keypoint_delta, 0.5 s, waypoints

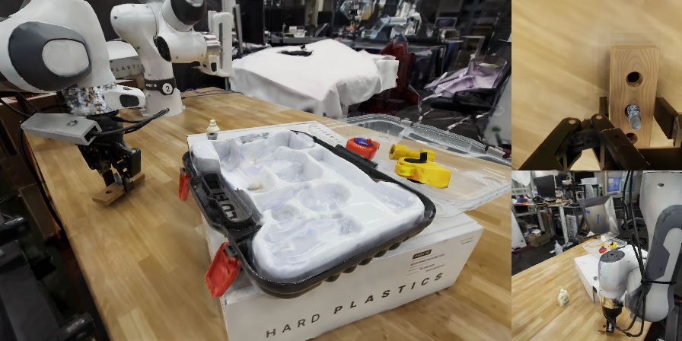R -301 309 481, 0 100 0, -95 0 32, 46. Camera 330, 0 50 87, 100 0 0

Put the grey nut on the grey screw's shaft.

R506455501511500496488500504
